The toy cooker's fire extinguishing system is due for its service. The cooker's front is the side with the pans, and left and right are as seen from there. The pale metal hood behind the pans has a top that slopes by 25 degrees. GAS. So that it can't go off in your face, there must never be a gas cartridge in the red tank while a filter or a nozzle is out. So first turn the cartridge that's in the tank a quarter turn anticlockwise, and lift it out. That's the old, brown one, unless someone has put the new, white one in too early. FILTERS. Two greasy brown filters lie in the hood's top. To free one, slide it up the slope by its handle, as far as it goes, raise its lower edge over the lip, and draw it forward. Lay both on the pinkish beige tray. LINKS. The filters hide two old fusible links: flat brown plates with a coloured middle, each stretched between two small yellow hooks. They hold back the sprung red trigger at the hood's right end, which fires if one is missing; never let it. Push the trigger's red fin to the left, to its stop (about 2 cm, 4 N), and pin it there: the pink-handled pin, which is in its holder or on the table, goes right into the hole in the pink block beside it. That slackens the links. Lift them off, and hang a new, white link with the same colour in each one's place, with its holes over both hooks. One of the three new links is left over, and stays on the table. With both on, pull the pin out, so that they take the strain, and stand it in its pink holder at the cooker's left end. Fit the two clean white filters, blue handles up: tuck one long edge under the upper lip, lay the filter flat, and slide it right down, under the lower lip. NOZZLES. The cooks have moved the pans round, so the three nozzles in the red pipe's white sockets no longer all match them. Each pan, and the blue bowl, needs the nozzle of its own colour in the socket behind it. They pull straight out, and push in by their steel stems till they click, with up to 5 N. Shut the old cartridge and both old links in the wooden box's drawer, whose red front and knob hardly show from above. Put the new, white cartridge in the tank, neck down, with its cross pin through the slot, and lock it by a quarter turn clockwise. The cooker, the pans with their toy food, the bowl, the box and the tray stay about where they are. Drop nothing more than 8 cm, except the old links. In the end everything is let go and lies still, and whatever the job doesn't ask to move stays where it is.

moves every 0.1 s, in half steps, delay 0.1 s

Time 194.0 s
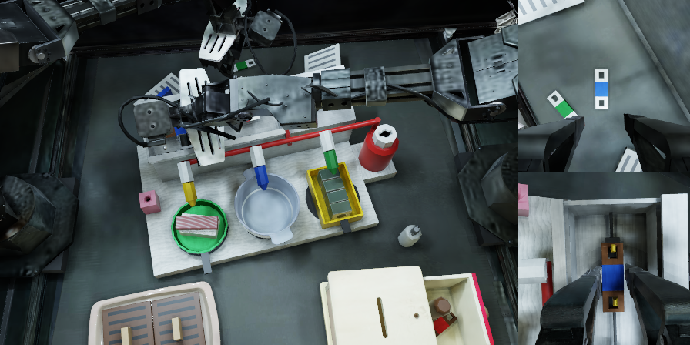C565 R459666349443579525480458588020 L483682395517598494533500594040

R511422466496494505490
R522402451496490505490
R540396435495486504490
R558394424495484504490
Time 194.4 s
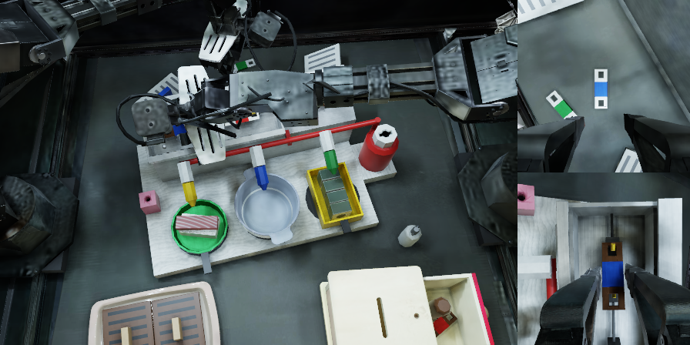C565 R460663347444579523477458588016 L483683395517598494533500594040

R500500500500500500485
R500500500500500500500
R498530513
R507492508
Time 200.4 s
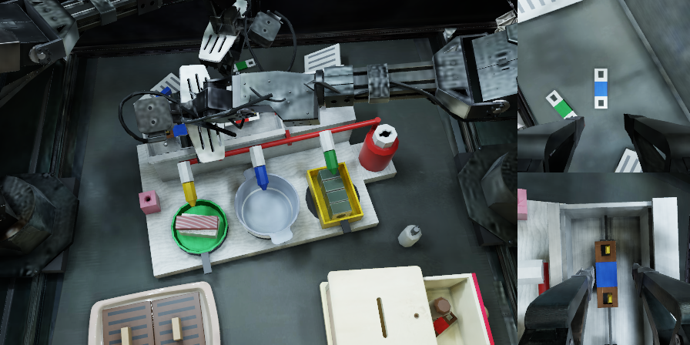C565 R459666348441578523480459589011 L483683395517598493533501594040

R502528504499500494481
R501520521
R501518521
R503520522
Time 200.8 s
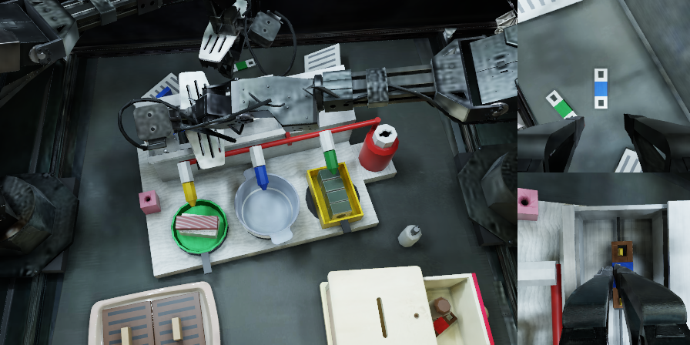C565 R459667347442578522479459589000 L483683395517598493533501594040

R501518521
R500518523
R500518523
R503520522
R503520522
R503520522
R500518523
R500518523
R501516521
R501514518
R501514521
R501516521
R501516518
R501514521
R503514520
R501514518
R501514521
R501514518
R501512518
R503514520
R501512518
R501510518
R501512518
R501512518
R501512518
R501514518
R501514518
R501514518
R501510518
R501512518
R501512518
R501512518
R501512518
R503514520
R501514518
R501510518
R501512518
R503510520501504498540
R501512521501504498540
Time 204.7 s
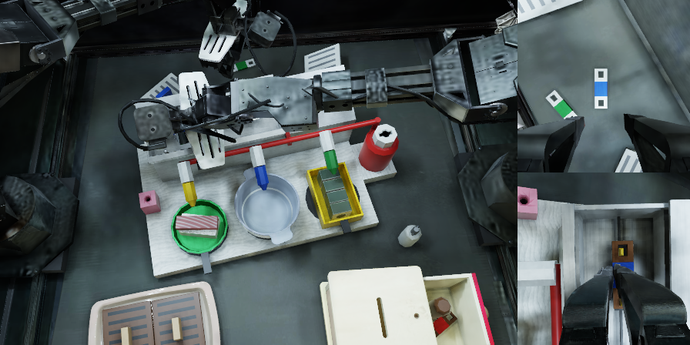C565 R458667347441578523479458588020 L483683395517598493533501594040

R503510522501504498530
R504512521500504497511
R502508504
R502504507
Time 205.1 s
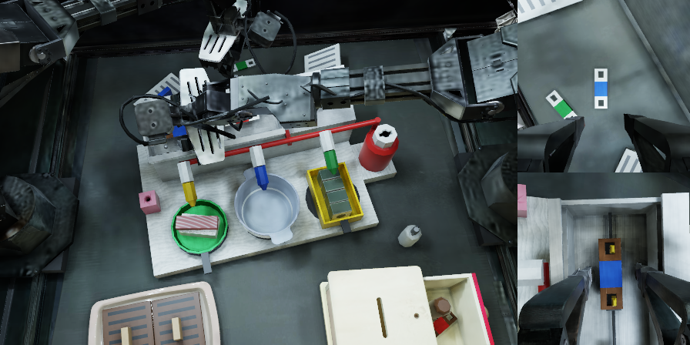C565 R459668349442578524480458589039 L483683395517598493533501594040

R502504504
R502504507
R502504504
R502506504
R502502504
R502504504
R501502506
R501502506
R502504504
R501502506
R501502506
R502502504
R501504506
R501502506
R501502506
R502504504
R504506505
R501502506
R501508506
R501514508
R501512508
R501512506
R501510506500502500462
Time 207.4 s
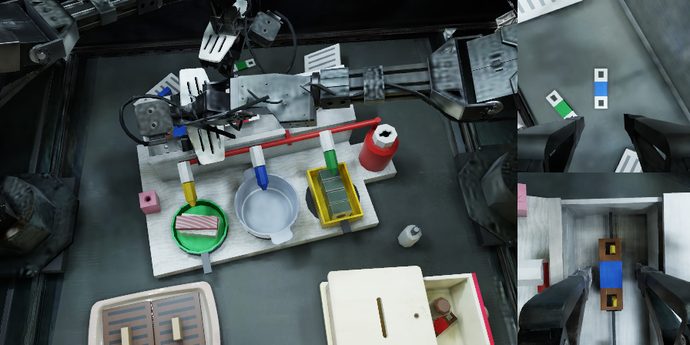C565 R459668349442578523480458589039 L483683395517598493533501594040

R502510507501502498462
R501502496500500500476
R502502497500500500481
R502502497500500500481
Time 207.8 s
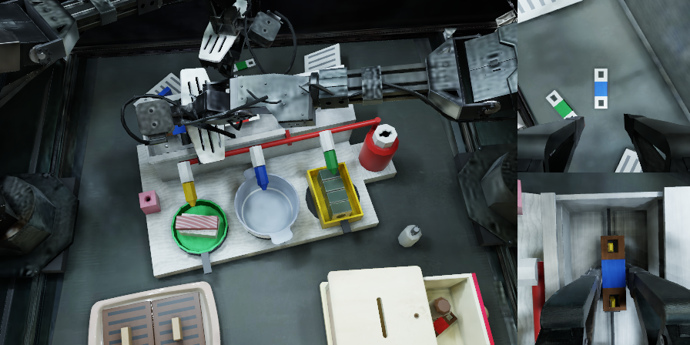C565 R459669351443578524480458589020 L483683395517598493533501594040

R500500500500500500481
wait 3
R501496498
R505496496
R506492495
R505484494500500503490
R506478492
R503474490501500506490
R502466487500500507490
R502460487500500507490
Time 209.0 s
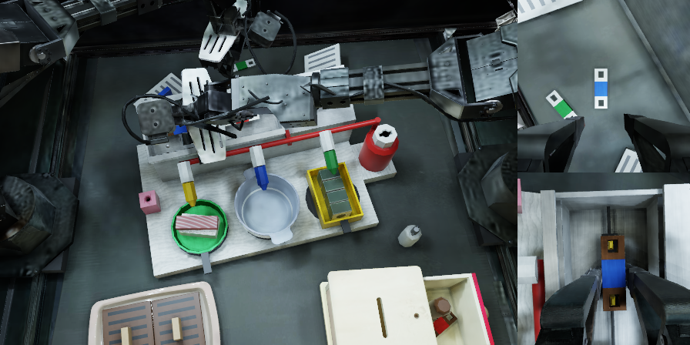C565 R459669351443578524481458589020 L483683395517598493533501594040

R501462486500498507490
R499464484500498507490
R498464486500498507490
R498462486500498507490
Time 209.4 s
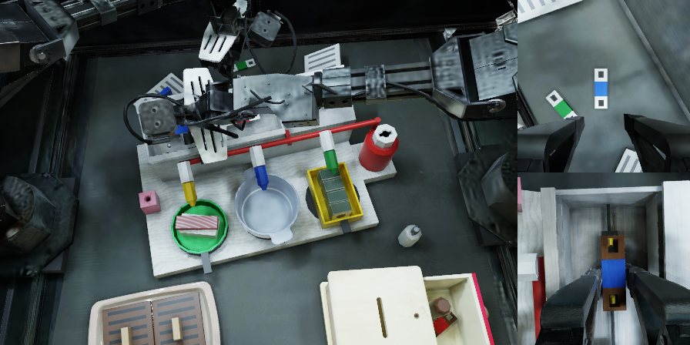C565 R460669351443578525481458589020 L483683395517598493533501594040

R498464486501500506490
R498466486
R498464486500498507490
R495462486500498507490
R495464486500498507490
R496464485500498507490
R497464488500498507490
R495464486500498507490
R496464485500498507490
R497464488500498507490
R495464486500498507490
R495464486500498507490
R495464486500498507490
R495464486500498507490
R495464486500498507490
R496464485501498506490
R496464485501498506490
R494462485500498507490
R492464484501498508490
R489464484500498507490
R489464484500498507490
R486466485500498507490
R486464482500498507490
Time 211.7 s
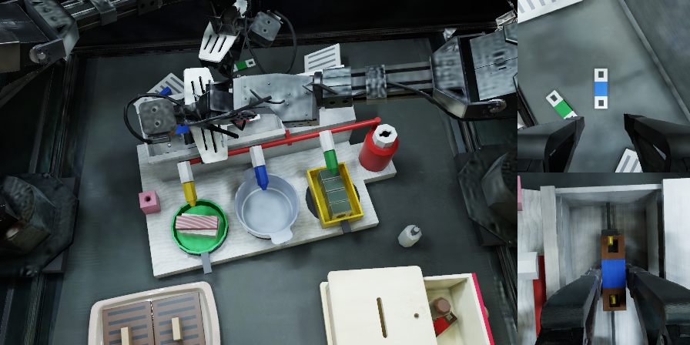C565 R460669351443579525481458589020 L483683395517598493533501594040

R486464485501498508490
R485464484501496508490
R483464482501496508490
R483464482501498508490
R482466484501498508490
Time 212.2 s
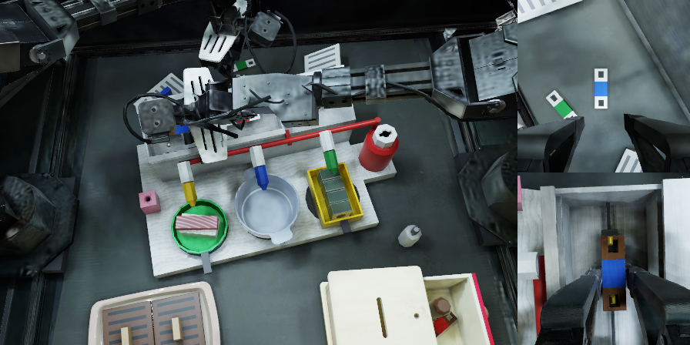C565 R460669351444579525481458589020 L483683395517598493533501594040

R482464484500496510490
R482464484500496510490
R482464484500496510490
R482464484501496508490
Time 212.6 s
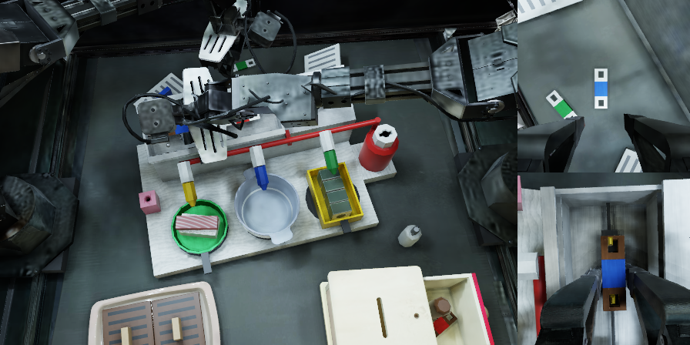C565 R460669351444579525481458589020 L483683395517598493533501594040

R482464484501496508490
R483464482500498510490
R483466482500498510490
R483466482500496510490
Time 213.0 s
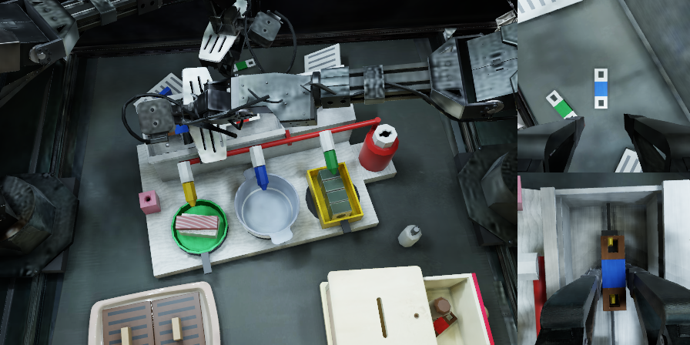C565 R460669351444579525481459589020 L483683395517598493533501594040

R483466482500496510490
R483466482500496510490
R482464484502496511490
R482464484502496511490
R482464484503496510490
R482462484502498511490
R483464482500496510490
R482464484500498510490
R483466482500496510490
R483468482501496508490
R484466485500498510490
R484464485500498510490
R500500500500500500490
R500500500
hold
R498496499
R498496499
R495496496
R494498495
R495498494
R492498494
R493500492
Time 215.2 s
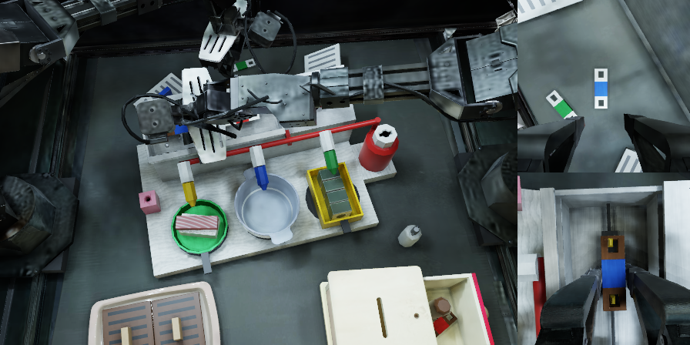C565 R460669351444579525481458589020 L483683395517598493533501594040

R493498492
R493500492
R494498491
R493498492
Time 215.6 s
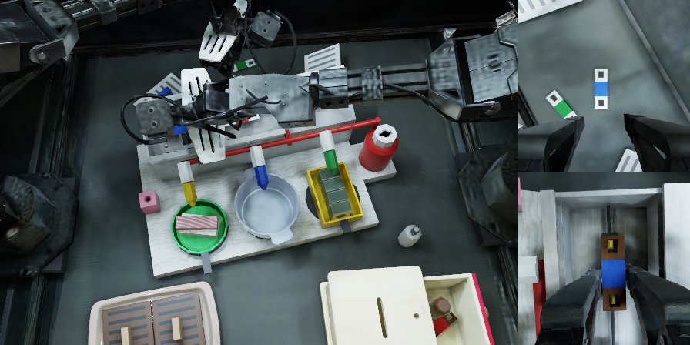C565 R459669351444579525481458589020 L483683395517598493533501594040

R496500495
R496500492
R495496494
R495498494
R496500495
R495498494
R496498492
R496500492
R495498494
R495498494
R496500495
R496498492
R496498492
R495498494
R495498494
R496500495
R496500495
R495498494
R496496492
R495498494
R495496494
R496498492
R495498494
R496498492
R496500495
R498498493
R495496494
R495498494
R495496494
R496496492
R495498494
R496498495
R496498492
R498500493
R498500493
R496490495500500503490
R496482492
R496474489501498506490
R494464488500498507490
R494460488500498510490
R493454482500498510490
R493446482499498512490
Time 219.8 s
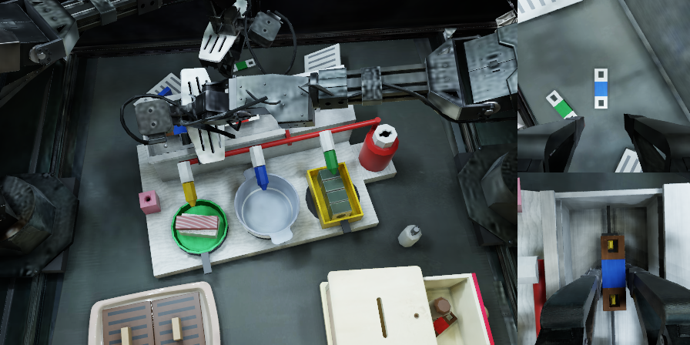C565 R459669351444579525481458589020 L483683395517598493533501594040

R495440481500496513490
R494430478500496513490
R494428475502496514490
R495424474501494516490
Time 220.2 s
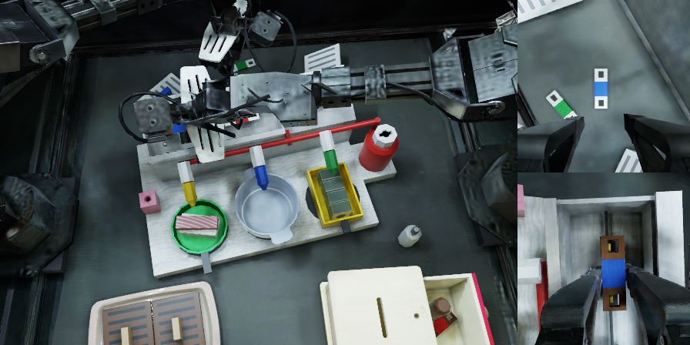C565 R459665351442577525482457589020 L483683395517598493533501594040

R495424464499494514490
R520422450502488507490
R545424441506484499490
R563432427505482496490
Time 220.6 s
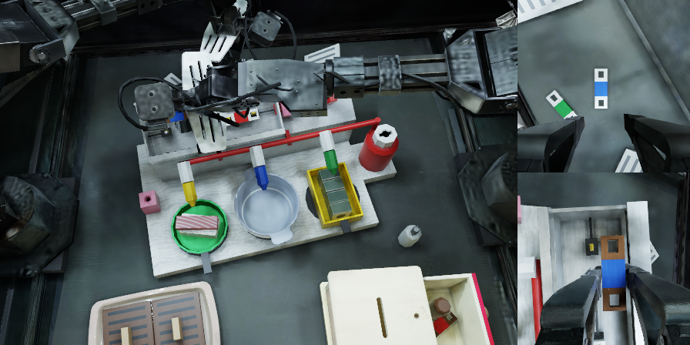C565 R462655350439575526481455587020 L483683395517598493533501594040

R569448419505482494490
R572458422506482492490
R551470436505484494490
R552476439505484494490
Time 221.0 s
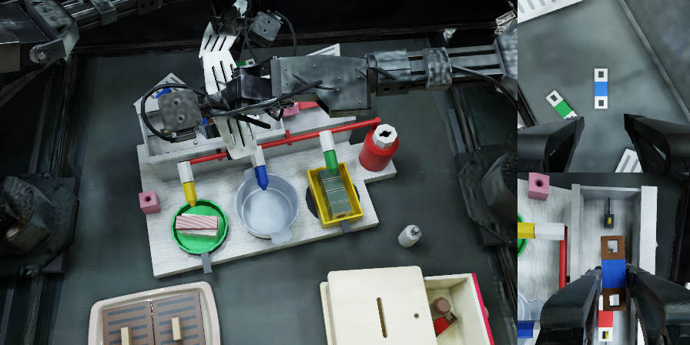C565 R473649342442578524473454584020 L483683395517598493533501594040

R562480434505484494490
R572482424506482492490
R552482434505484496490
R554490435505484494490
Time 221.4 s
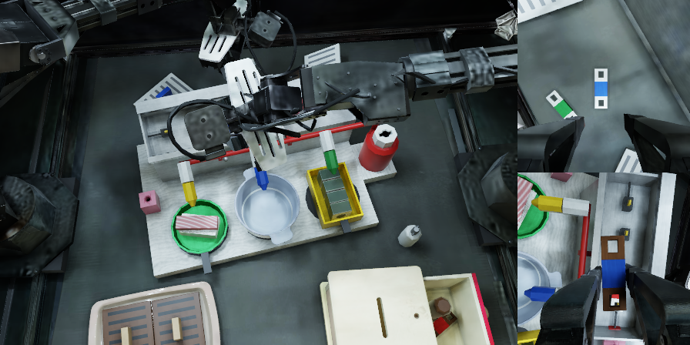C565 R484647334444580523465452581020 L483683395517598493533501594040

R564494436506484492490
R573492427506482492490
R556494437505484494490
R557498438503486492490
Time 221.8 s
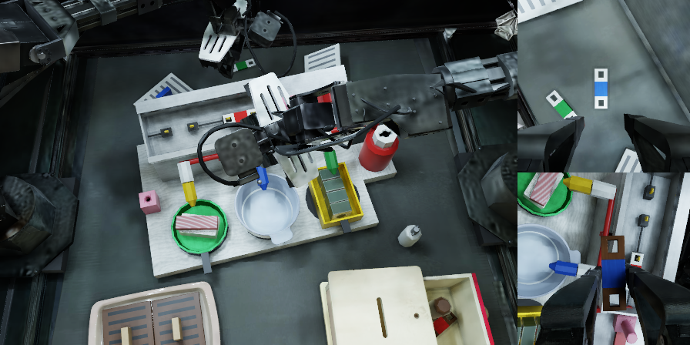C565 R493646328446581522458451577020 L483683395517598493533501594040

R563502437504486491490
R573504427506484489490
R556504440505486494490
R558506441505486494490
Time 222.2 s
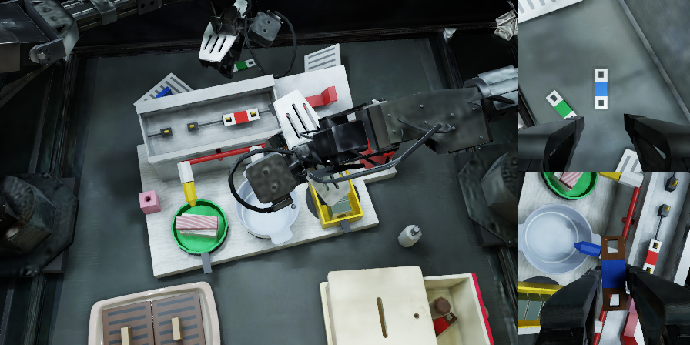C565 R502646321449583522452451573020 L483683395517598493533501594040

R566508440504484491490
R574510433506482489490
R556508442504486491490
R558512444504486491490
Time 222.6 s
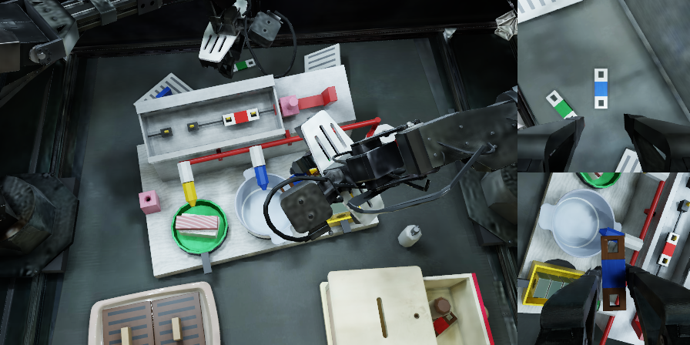C565 R513647314452585522445451568020 L483683395517598493533501594040

R566514442507486490490
R575516434507484490490
R558514444504486491490
R557514448504486491490
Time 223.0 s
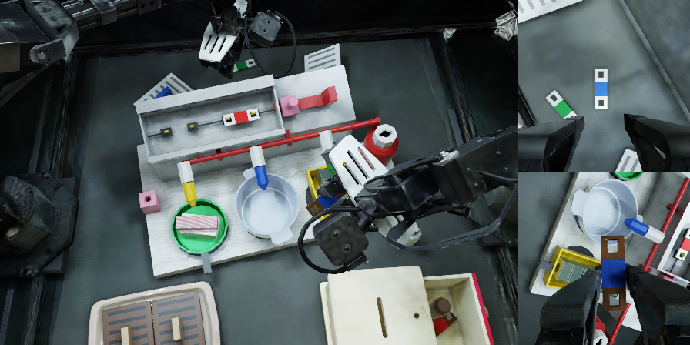C565 R522649306455586522439452563020 L483683395517598493533501594040

R567518448506486489490
R576518437508482489490
R560516448506486492490
R560518450507486490490
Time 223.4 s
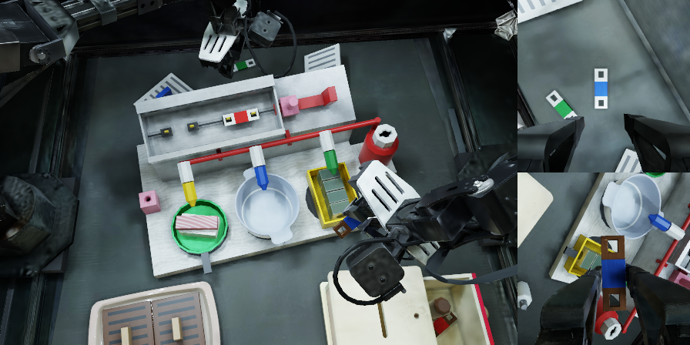C565 R532651299458588523433453557020 L483683395517598493533501594040

R566520450507486490490
R576522440508482489490
R561518453507484490490
R559522455507486490490
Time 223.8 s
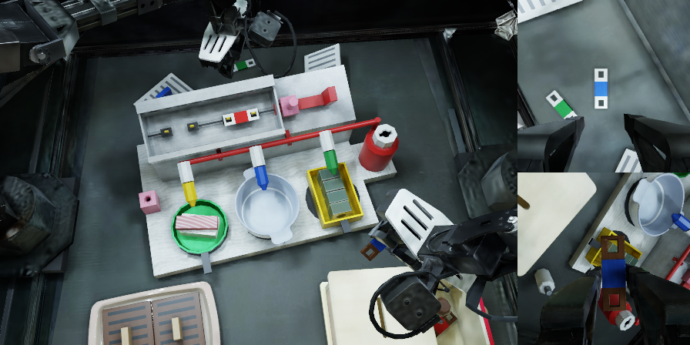C565 R541653292461589523427455551020 L483683395517598493533501594040

R566524452506488489490
R579528442507484488490
R562524454507486490490
R563530457508486489490
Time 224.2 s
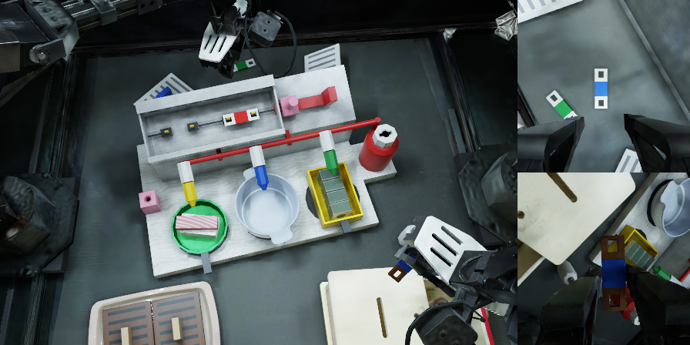C565 R551656285464590523423457547020 L483683395517598493533501594040

R567534455510486487490
R577538445511482486490
R561532459510484490490
R557532465509486492490
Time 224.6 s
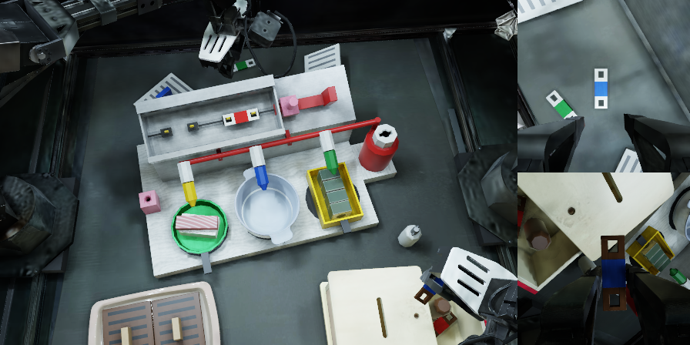C565 R559659279467591524418459540020 L483683395517598493533501594040

R554534468509488492490
R553534470509488492490
R546530472507488490490
R541528479506490492490
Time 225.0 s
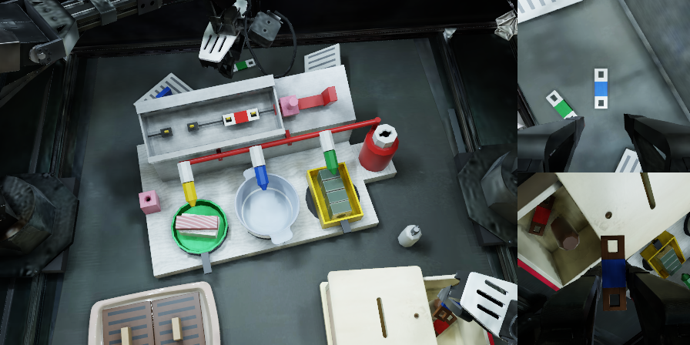C565 R565663274469592525415461536020 L483683395517598493533501594040

R535524484508492493490
R531522486506492495490
R527522488506492495490
R526524489505492496490
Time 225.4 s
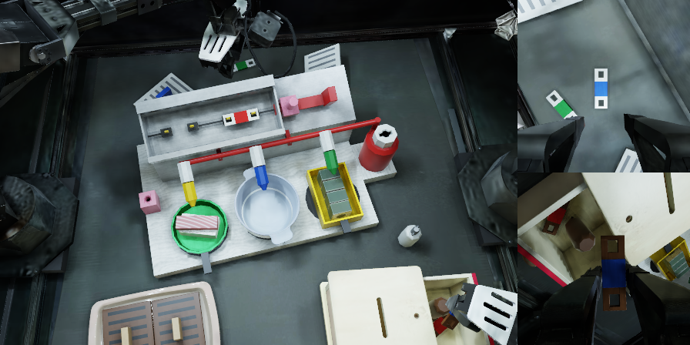C565 R567665273471592526414463534020 L483683395517598494533501594040

R526524489505492496490
R524524491505492496490
R523520493505492496490
R522516494505494496490
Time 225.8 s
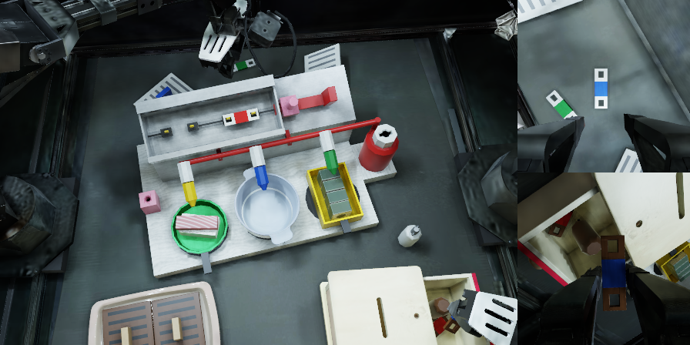C565 R568668272471592526413463533020 L483683395517598494533501594040

R519514495505494496490
R518512496505494496490
R518510496504494498490
R518508496504494498490
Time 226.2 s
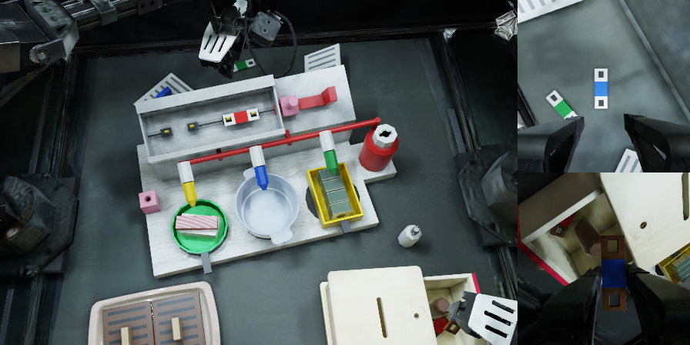C565 R569668271472592527413464533020 L483683395517598494533501594040

R518508496504494498490
R517508498504494498490
R518508496504494498490
R516508495504494498490
R516508495504494498490
R518508496504494498490
R518508496504494498490
R518508496504494498490
R518508496504494498490
R518508496504494498490
R516530495504494498490
R517568498505496496490
R518580499508496496490
R519556502508494496490
R516528502505494496490
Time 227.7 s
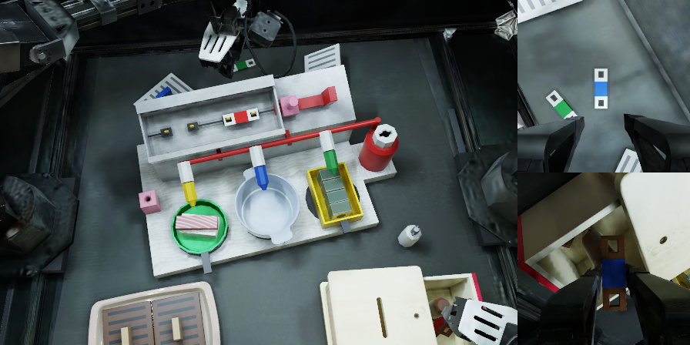C565 R569677271473592528412464532020 L483683395517598493533501594040

R514514501504494498490
R516510499504496498490
R514510501504496498490
R514508501504496498490
R516508499504494498490
R514508501504496498490
R517510500504494498490
R516508499504494498490
R516508499506494499490
R514508501504496498490
R514508501504496498490
R516508499504496498490
R517508500504496498490
R516508499504496498490
R516508499504494498514 L509516502
R516508499504496498509 L518528503
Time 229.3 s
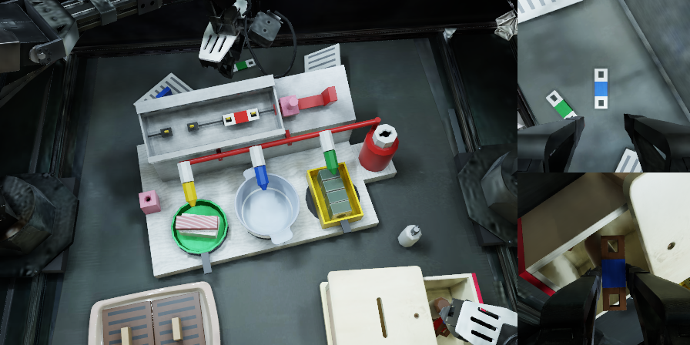C565 R569678271473592528412464532021 L483683395517598494533501594040

R516508499504496498507 L526548505
R514508501504496498500 L532558504
R516508499504494498500 L529554502
R516508499504494498500 L521548499
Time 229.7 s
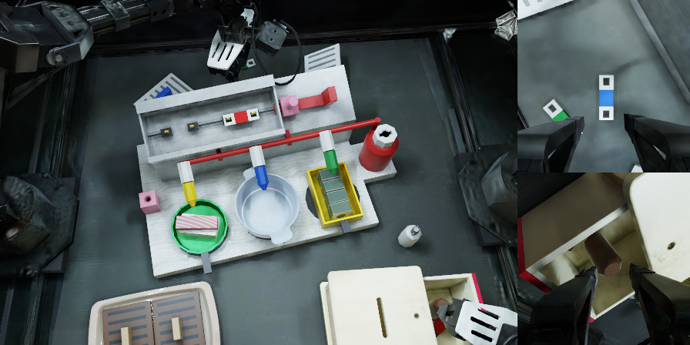C565 R569678271473592528412464532028 L487693397516598493533501594040

R516492499504496498500 L514538495
R516476499504496498500 L508534489
R515462496503494500500 L506536489
R512454491500494500500 L500542487
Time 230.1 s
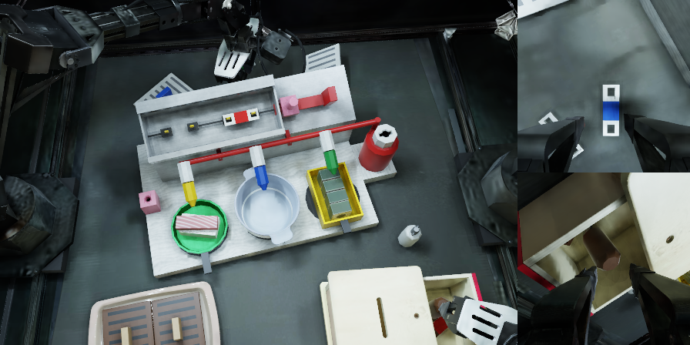C565 R570675273473592530412464532028 L489697397518598495533499594040

R514454491494502501500 L498544489
R516454489489512502500 L496542492
R530452490483522502500 L498534493
R543450490479530504500 L496528492
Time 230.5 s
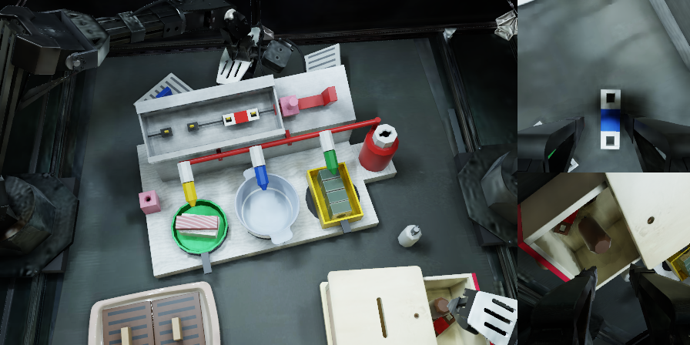C565 R571668273475593527416465542028 L489702397518598495533499595040

R558468489479532504500 L496526492496500502460
R570484488479530504500 L492526491496500505460
R576506490479528504472 L490526493496500505475
R578522499480530503472 L490526493496502505481
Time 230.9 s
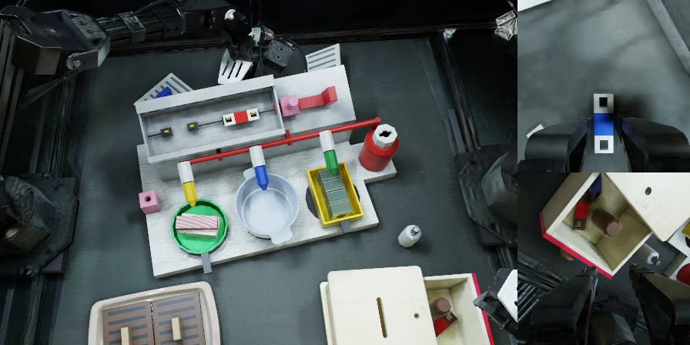C565 R579663271476595520431469566016 L490702396519598494532499595019

R573532503483530502485 L490524493498502506481
R572540504483528502500 L490526493498502506481
R566546505483528502500 L490526493
R562550507482530504500 L489524494
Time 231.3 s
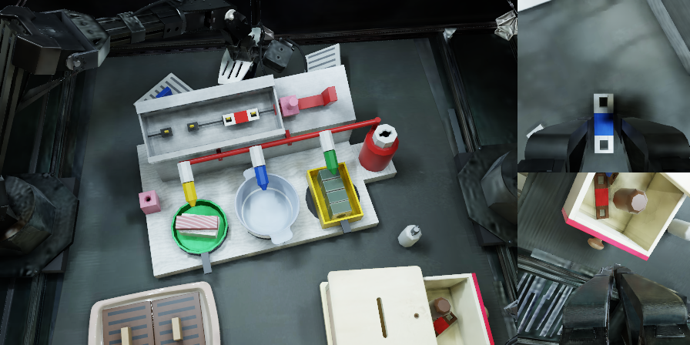C565 R590669272477597511453479586000 L490702396519598494532499595019

R556556510482530504500 L488506496496500505490
R552560511482528504500 L490484500
R536564512485528504500 L489466504
R526568512485528504500 L496448509
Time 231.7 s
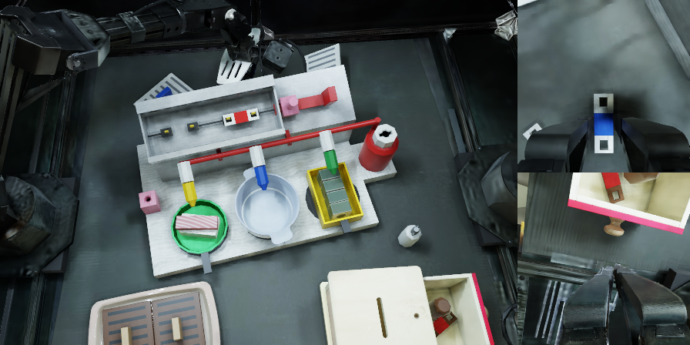C565 R596677272476597505473489596000 L488701395516598492533502594019

R510566510486526505500 L498424509504498501490
R500560510488520503500 L498406506508494503490
R498546509493512502500 L499414504507494500490
R497534510499508502500 L504412495507494500490
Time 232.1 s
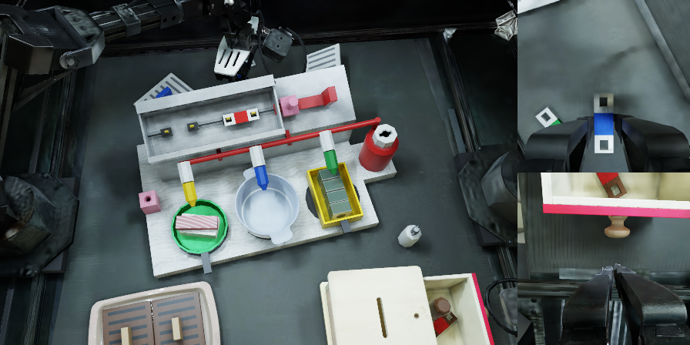C565 R595686272474596497492500600000 L487690396513599494530502596019

R498528509500504503500 L504406488508492503490
R500526510502504501500 L506398482509492502490
R503522510 L506420489507496500490
R506516512506498499500 L502420487507496500490
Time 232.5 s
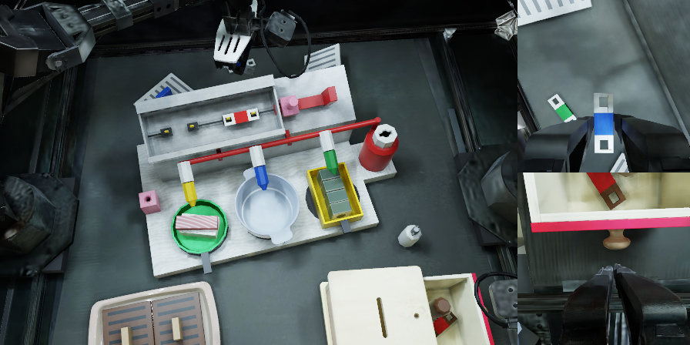C565 R594688272473596496496503600000 L487679394511599496526501597019

R509514512507496500500 L501412486509494502490
R510512510507494500500 L499400482510492500490
R510512510507494500500 L502418487508496499490
R511512508506494499500 L499422484508496499490
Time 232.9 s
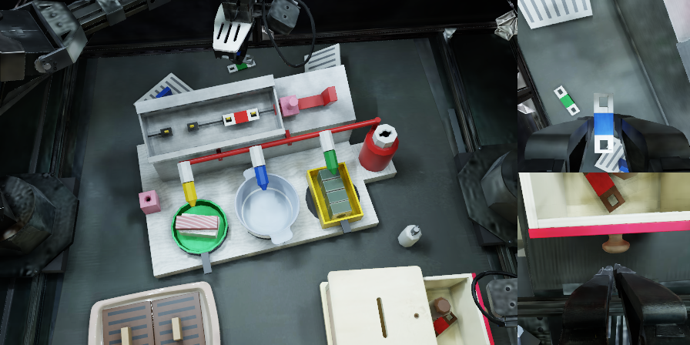C565 R593688272472596496497503600000 L487667391509600500522498598019

R513512510506494499500 L497416480509494502490
R512512511506494499500 L497402478510492500490
R512512511507494500500 L499422482508494499490
R511512508507494500500 L497424480510494497490
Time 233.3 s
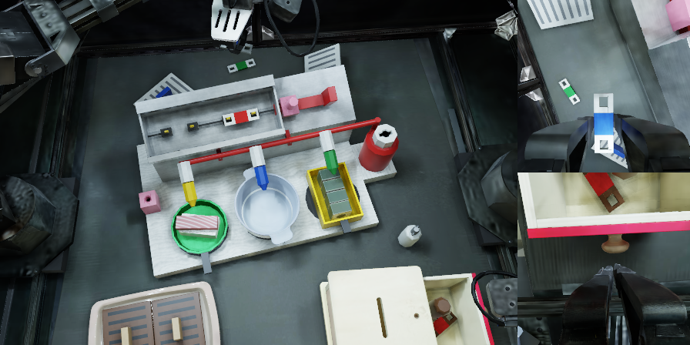C565 R593689272472596496497503600000 L486655388507600504518495598019

R510512510506494499500 L494416478510492500490
R511512508506494499500 L492404474511492498490
R513510510506494499500 L496426479508496499490
R513510510506494499500 L495426476510496497490
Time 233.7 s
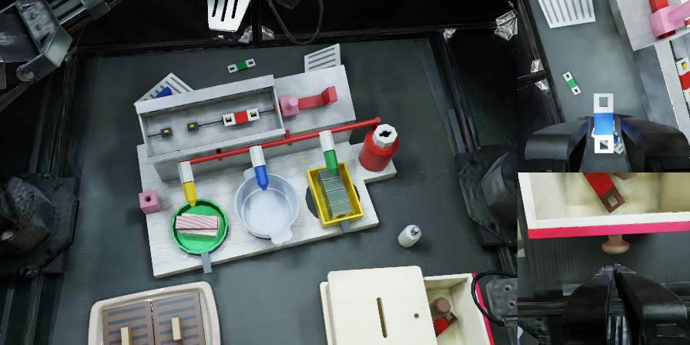C565 R593689272472596496497503600000 L486645384505600507514492599019

R510510510506494499500 L489422474510492497490
R513510510506494499500 L489408469511492498490
R513510510506494499500 L491428476508494499490
R513510510506494499500 L489432472510494497490
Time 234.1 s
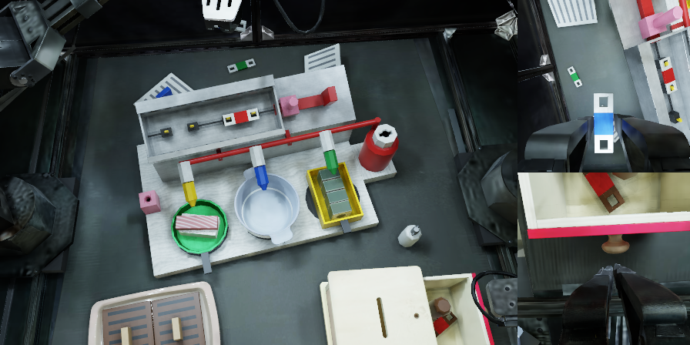C565 R593689272472596496497503600000 L484633380504599512510488599019

R510510510506494499500 L484426468510492497490
R513512510507494500500 L482416464511492496490
R513510510506494499500 L485434471508494496490
R513510510506494499500 L483446472508494496490
